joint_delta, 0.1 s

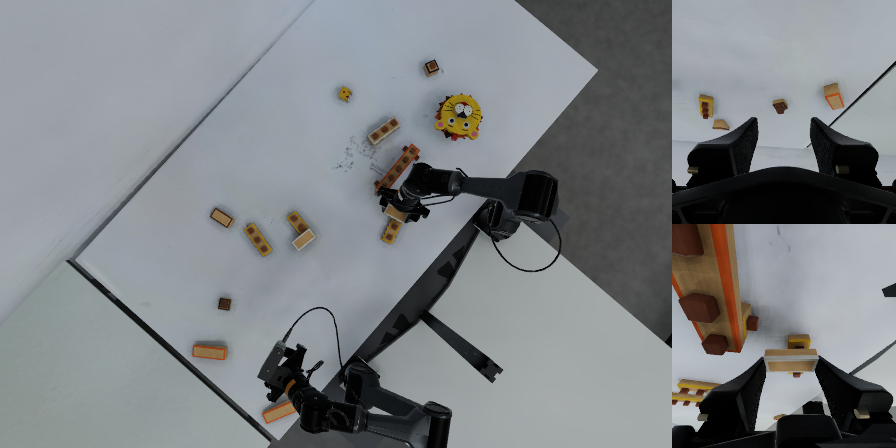R joints 25 90 -51 21 52 89, 219 -119 46, -11 35 -93, -97 -26 2, 63. L joints 31 48 -40 -17 53 28, 213 366 168, 56 10 -82, -18 98 -1, 54. Camera 284 52 1340, 3 -3 -100, -75 -66 0

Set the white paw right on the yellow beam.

R502493502502492498460 L500500500500500500501
